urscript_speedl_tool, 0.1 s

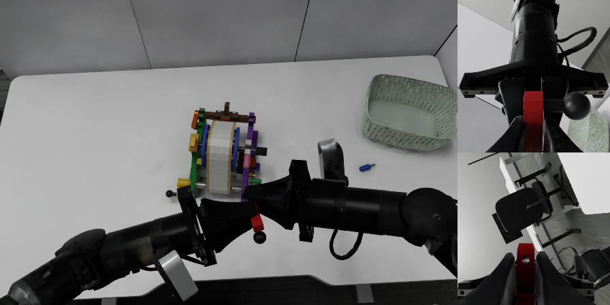R 27 520 177, -93 29 22, 18 89 -42, 13. L 17 507 147, 97 -7 25, 17 89 -42, 12. Camera 861, -2 90 43, 100 2 0

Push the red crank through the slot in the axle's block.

speedl(in_tool([0.000, 0.000, 0.000, 0.00, 0.00, 0.00]), a=5) # right
rq_move(198) # right
speedl(in_tool([0.000, 0.000, 0.000, 0.00, 0.00, 0.00]), a=5) # left
rq_move(255) # left
